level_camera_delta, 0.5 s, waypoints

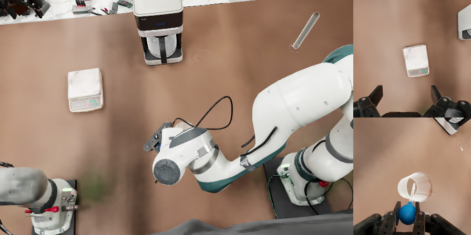R -5 933 272, 9 88 47, 68 -40 61, 29. L -521 666 650, 2 100 -3, 100 -2 0, 88. Camera 1131, -2 93 38, 100 2 0

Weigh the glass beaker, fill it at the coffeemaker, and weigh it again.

R499453493500500500471
